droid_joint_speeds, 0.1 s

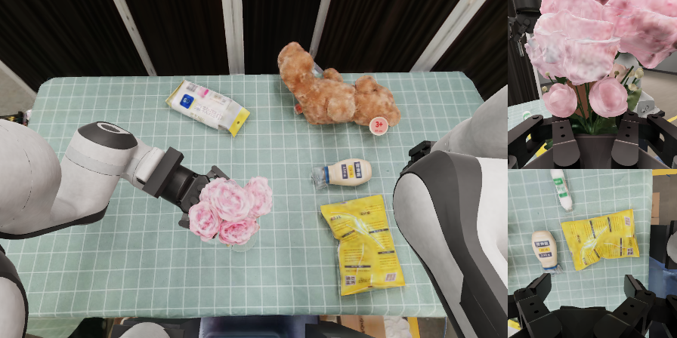R joints 0 -41 -1 -153 -1 112 45, 332 -259 318, 0 0 -100, -100 2 0, 85. L joints -4 5 10 -147 -61 79 115, 293 52 257, -40 -91 -6, -91 40 -6, 44. Camera 157 4 858, 36 3 -93, 7 -100 0

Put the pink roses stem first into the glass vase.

[0.00, 0.00, 0.00, 0.00, 0.00, 0.00, 0.00, 0.00, 0.03, 0.02, 0.01, 0.03, 0.03, -0.02, 0.00, 0.01]
